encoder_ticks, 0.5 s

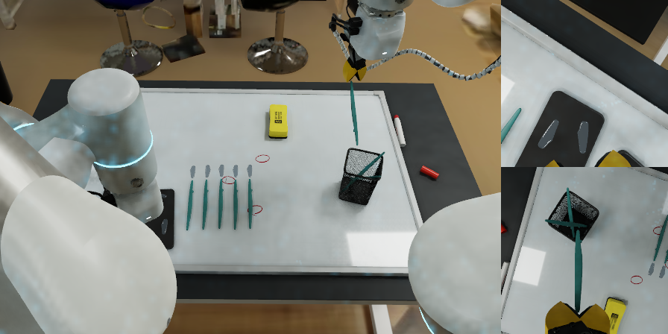R joints -117 72 5 102 -66 9 -75, 779 -213 263, -1 0 -100, -24 97 0, 7. L joints 134 64 36 127 76 66 23, 556 242 69, 1 0 -100, -46 89 0, 22. Camera 61 34 836, 64 -3 -77, -3 -100 1
718,2865,2099,3205,1299,2147,1189,7,3577,2781,2460,3493,2916,2796,2307,22

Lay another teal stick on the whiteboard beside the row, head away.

656,2850,2109,3258,1341,2207,1614,0,3552,2723,2488,3458,2957,2823,2258,23
